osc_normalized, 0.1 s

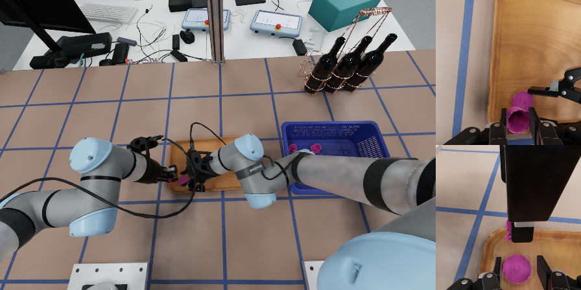R 388 139 34, -10 73 -67, 99 14 0, 43. L 385 177 64, 5 -29 -96, 13 -95 30, 28. Camera 225 -13 697, 41 3 -91, -2 -100 -5

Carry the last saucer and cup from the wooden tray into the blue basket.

[-0.003, 0.003, -0.014, 0.000, 0.000, 0.000, 0.00, 0.001, -0.020, -0.019, 0.000, 0.000, 0.000, 0.60]
